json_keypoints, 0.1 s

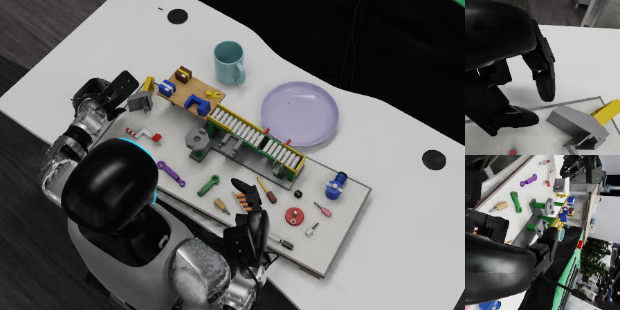R 179 -49 197, -1 100 -5, 95 2 30, 102, tips -16 24 129, -18 143 128, -48 45 62. L 321 336 72, 38 -33 -86, -65 -76 1, 22, tips 6 -75 130, 7 -100 129, -40 -46 63. Camera -286 -384 1383, 42 27 -86, 55 -84 0
{"right": {"points": [180.4, -168.7, 203.0, 121.2, -50.3, 178.5, 237.4, -47.4, 215.6], "thumb": [-16.2, 23.7, 128.8], "index": [-17.6, 143.0, 127.5], "middle": [-47.7, 45.3, 62.4]}, "left": {"points": [275.6, 376.0, 176.1, 307.2, 320.0, 72.6, 334.4, 351.7, 72.2], "thumb": [5.6, -75.3, 129.6], "index": [6.8, -100.2, 129.4], "middle": [-40.0, -46.1, 63.0]}}

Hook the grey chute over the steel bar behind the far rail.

{"left": {"points": [284.2, 370.4, 177.4, 316.5, 314.7, 74.3, 341.9, 343.7, 73.8]}}
